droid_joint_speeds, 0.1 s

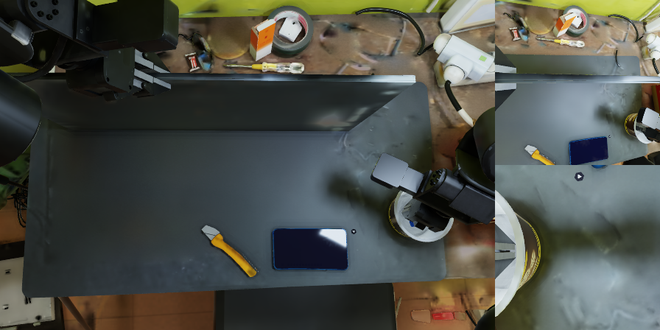R joints -70 -41 103 -113 -107 65 -43, 252 -133 32, 0 -1 -100, 88 -47 0, 3. L joints 94 90 105 -123 29 28 -74, 384 311 347, 12 -44 -89, -99 0 -14, 10. Camera 145 202 867, 23 -2 -97, 0 -100 2

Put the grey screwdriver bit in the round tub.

[0.00, 0.01, -0.01, 0.02, 0.02, 0.01, 0.02, 0.86, 0.00, 0.00, 0.00, 0.00, 0.00, 0.00, 0.00, 1.00]
